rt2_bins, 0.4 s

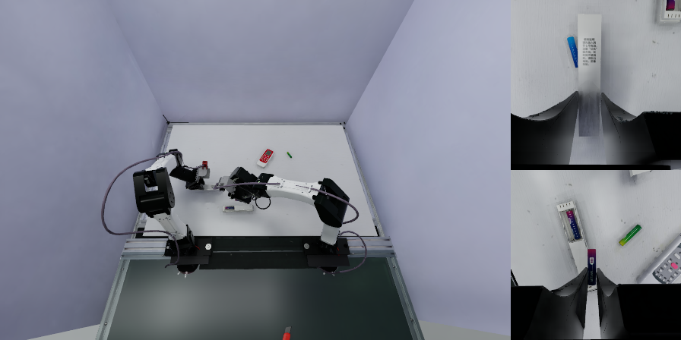R 198 81 88, 15 53 -83, 98 -22 4, 9. L 285 271 58, 2 -68 -73, -100 -3 0, 26. Camera -171 21 957, 52 -1 -85, -1 -100 1

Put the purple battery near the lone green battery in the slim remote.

0 120 152 121 123 131 152 255 128 128 128 128 128 128 255
